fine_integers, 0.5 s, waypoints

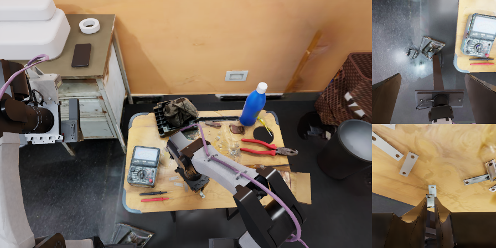R 197 -90 29, -1 1 -100, 56 -83 -1, 9. L 278 266 304, 46 -3 -89, -1 -100 3, 87. Camera -7 -30 847, 49 -3 -87, -5 -100 1
19654,-8992,2885,-29892,-9242,150,927,27840,26647,30372,30272,-33,7328,8700

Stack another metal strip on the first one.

19540,-9359,2528,-29993,-9278,58,0,27840,26642,30385,30268,-35,7337,8700
